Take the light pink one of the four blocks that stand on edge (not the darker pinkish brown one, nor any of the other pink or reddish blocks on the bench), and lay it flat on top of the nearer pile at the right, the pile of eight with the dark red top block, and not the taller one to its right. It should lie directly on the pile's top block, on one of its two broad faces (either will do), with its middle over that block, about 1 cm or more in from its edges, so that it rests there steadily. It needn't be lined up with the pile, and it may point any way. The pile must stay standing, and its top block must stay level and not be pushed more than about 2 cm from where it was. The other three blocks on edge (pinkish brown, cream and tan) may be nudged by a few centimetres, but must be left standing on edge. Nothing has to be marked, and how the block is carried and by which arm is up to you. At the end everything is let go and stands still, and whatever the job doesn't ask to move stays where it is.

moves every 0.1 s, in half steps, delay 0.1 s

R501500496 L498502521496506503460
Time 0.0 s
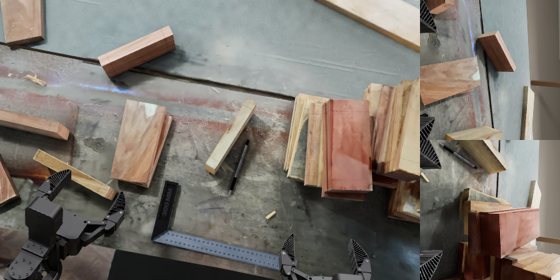C577 R556729260507558581600500491106e546657130 L450728287532556576593498462105e403661165

R502500491 L496506542495512505460
R507500482e539478491 L493500579496520509461e437556599
R507502474e548470487 L492504595492526512474e428564636
R508504468 L485502615491532518491
R509506464 L486504621489532516500
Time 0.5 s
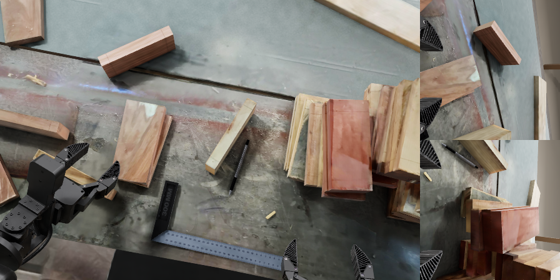C577 R557729257507558581600501491106e552653128 L449731300540566564585500447064e393671185

R513504461 L484500629491532516500
R513504461e528460487 L485504627491532516500
R512504465e533464490 L485506625489532516500
R508506468 L486508621487532515500
R508504476 L485506613488528514500
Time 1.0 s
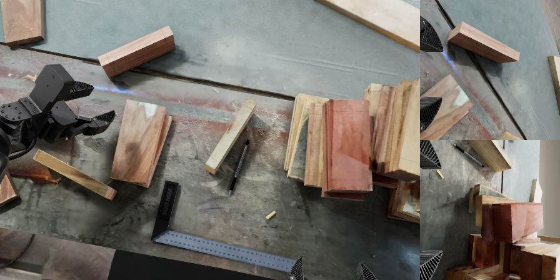C577 R560729249507558581600501491106e556645125 L446734329547578541564501423063e383673230

R505504483 L485506605490526514500
R502502491 L492508585492522512500
R501502496e514494501 L491508573494518511500
Re516496501 L499510547496514509500
L500510531497510505500
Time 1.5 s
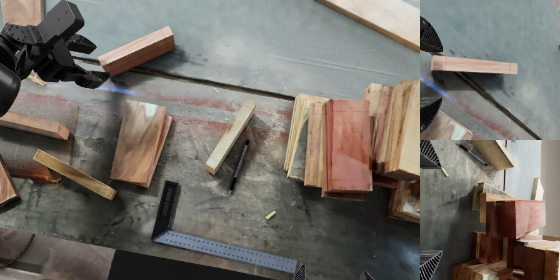C577 R561729246507558581600500491106e556642124 L444736350546585525548500412063e388664257

L501506514498506502500
L499502506
hold
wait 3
L503520507
L507538513
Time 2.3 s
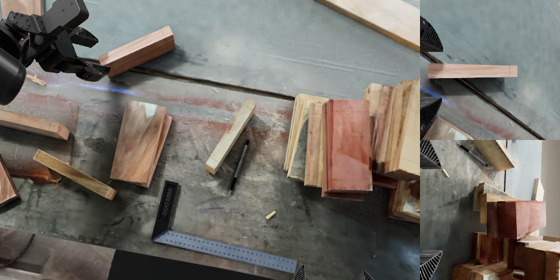C577 R561729246507558581600500491106e557642124 L444738354545586522543500410063e392663262

L505532507
L503526506
L503524507
L507526503
L505522503
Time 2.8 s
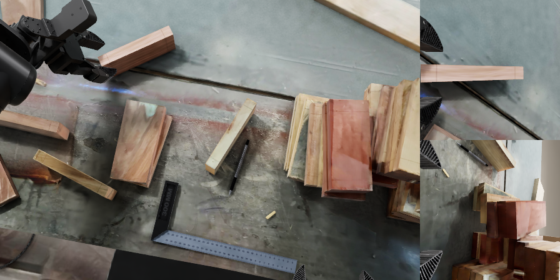C577 R561729246507558581600500491106e557642124 L445746356545586522543500410063e396665264

L502518502
L502516502
L503514504
L503514504
L503514504
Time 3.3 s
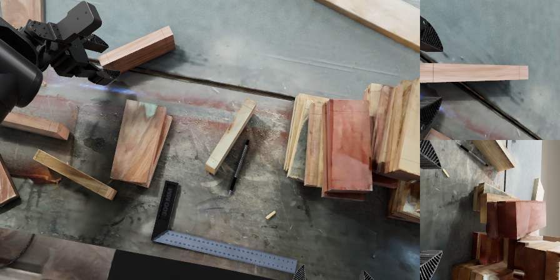C577 R561729246507558581600500491106e557642124 L446750356545587522543500410063e399667265

L502508502
hold
hold
hold
hold
L498500502500500500460
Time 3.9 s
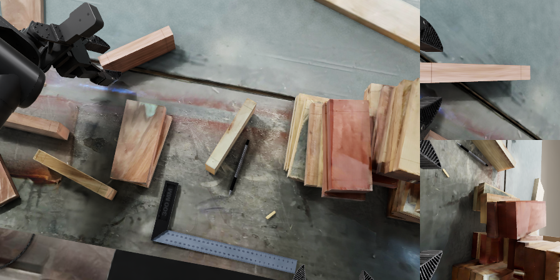C577 R561729246507558581600500491106e557642124 L447751356545587522543500410063e400667265

L498500500500500500460
L500500500500500500460
L500500498500500500464
L500500498500500500475
L500500498500500500477
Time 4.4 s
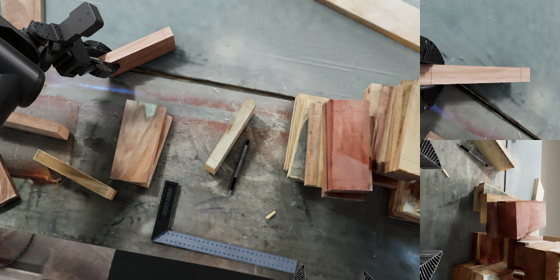C577 R561729246507558581600500491106e557642124 L447751356545587522543500410024e400667265

L500500500500500500477
L500500500500500500477
L505480495498498498490
L510456490495496495490
L536432477491494485490
L556424463486490480490
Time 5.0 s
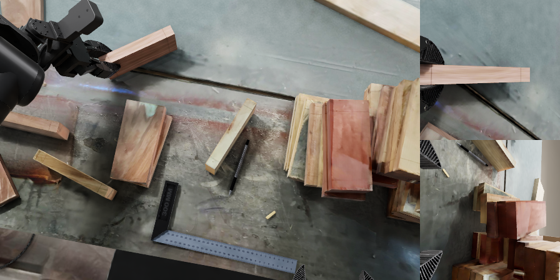C577 R561729246507558581600500491106e557642124 L448748355546587521545497411024e399666264

L579426446481488473490
L588428441480486469490
L596436437478484470490
L597442433478484470490
L599446432478484468490
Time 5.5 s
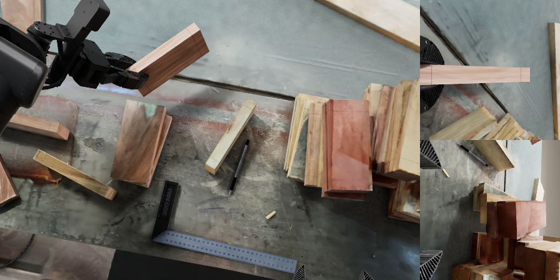C577 R561729246507558581600500491106e557642124 L470729339564576512553468421024e400671259

L597448431478484468490
L597452431478484468490
L599456430478484468490
L598458428478482468490
L598458428478482468490
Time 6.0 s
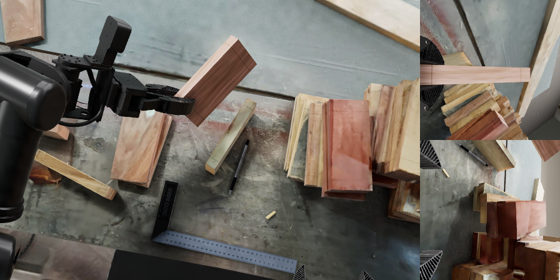C577 R561729246507558581600500491106e557642124 L493719323579560508551441437024e415683250

L598460428478484468490e565530433
L593468430476484470490
L596472427476484468490
L599470422476484468490e501514420
L593482423474484472490
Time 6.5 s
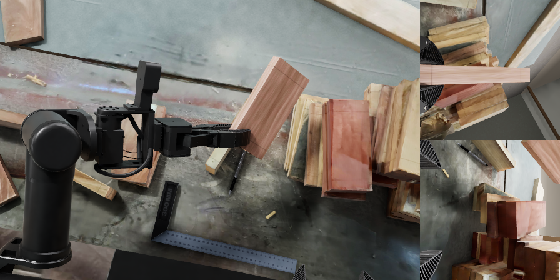C577 R561729246507558581600500491106e557642124 L522708303593535513537416461024e433691229

L599490412474488472490
L606484413476488470490e493500422
L605484411476488470490e493496430
L595494413476488472490
L588498418477490474490
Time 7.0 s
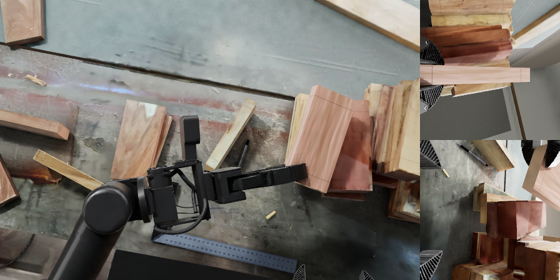C577 R561729246507558581600500491106e557642124 L547705285597514522518403484024e432692211

L573504435481492477490e501496475
L561508446484492481490e500498490
L538520462490494488490
L524520475492498489490
L509512492495498495490
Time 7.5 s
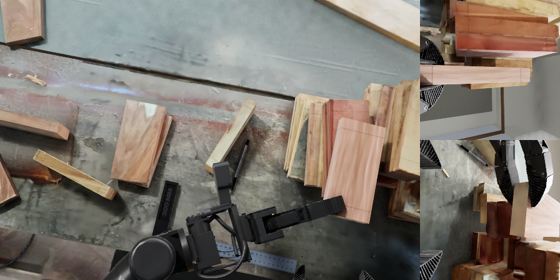C577 R561729246507558581600500491106e557642124 L562707272596501528502400499024e434691205

L504500497e492502510
L502492500e490502510
L502496498
L500494500
L500494502
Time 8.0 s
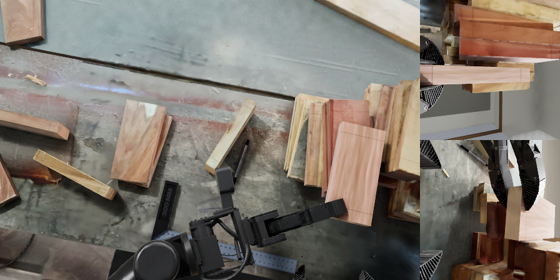C577 R561729246507558581600500491106e557642124 L563709271596501529501400500024e433691206

L500496502
L500496500
L500496500
L500496500
L500496500
L500496500
L500496500
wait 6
L500506500
L500512500
L500518500e483504528
L500518500e476504535
L502518498
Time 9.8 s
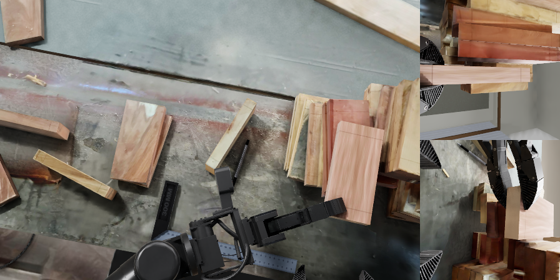C577 R561729246507558581600500491106e557642124 L562710272595500530500400501024e432692208

L502516498
L500518500
L500512500e486502525
L500506500e486502525
L502506498
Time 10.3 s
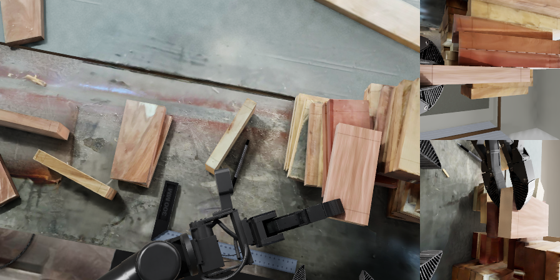C577 R561729246507558581600500491106e557642124 L562713271596499529499400500024e429692212

L502504500
L500504502
L500504502
L500504502
L500504502
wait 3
L500502500500500500527
L500502500500500500527
L498502500500500500523
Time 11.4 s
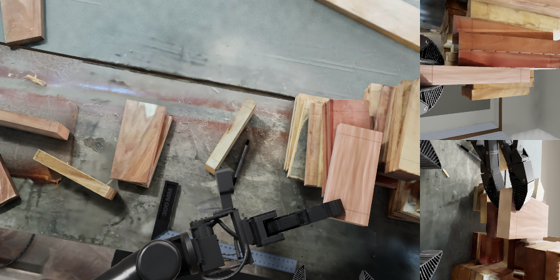C577 R561729246507558581600500491106e557642124 L563713271596500529500400500033e429692214

L498500500500500500510
hold
hold
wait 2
L483500495
L465498488
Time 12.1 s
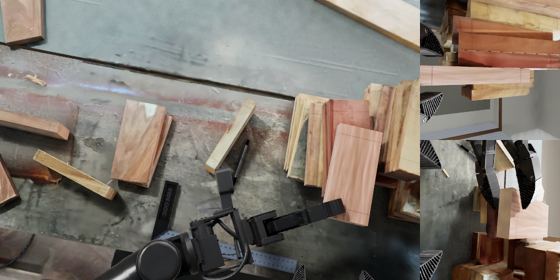C577 R561729246507558581600500491106e557642124 L563713271596500529500400500050e429692214

L444500482
L430498477e424488494
L435500480e429486499
L449500477
L466496482
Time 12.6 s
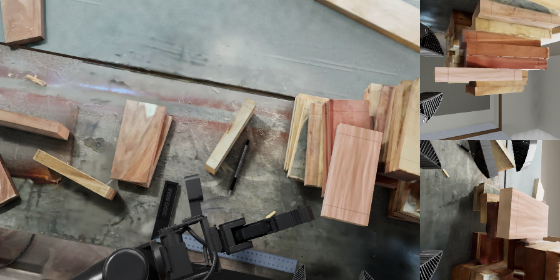C577 R561729246507558581600500491106e557642124 L548713267596500529500400500050e414690212

L474500491
L485500497
L494502499
hold
hold
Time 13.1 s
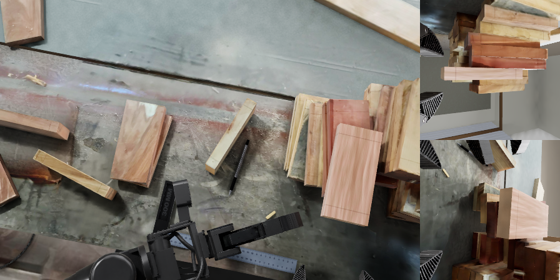C577 R561729246507558581600500491106e557642124 L544712265596500529500400500050e409688210

hold
hold
hold
hold
hold
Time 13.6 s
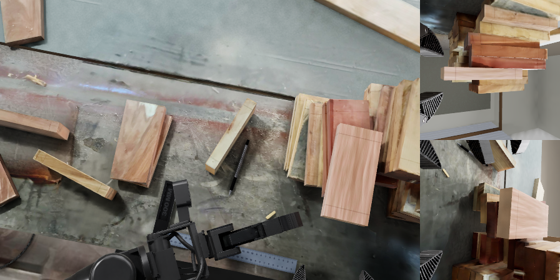C577 R561729246507558581600500491106e557642124 L543712265596500529500400500050e409688210

hold
hold
hold
hold
hold
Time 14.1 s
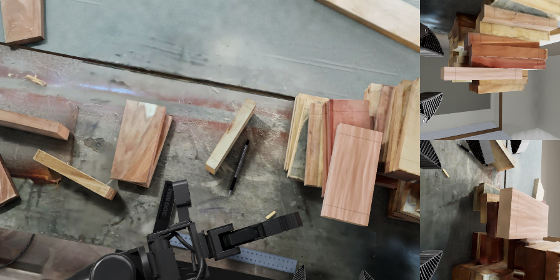C577 R561729246507558581600500491106e557642124 L543712265596500529500400500050e409688210

done
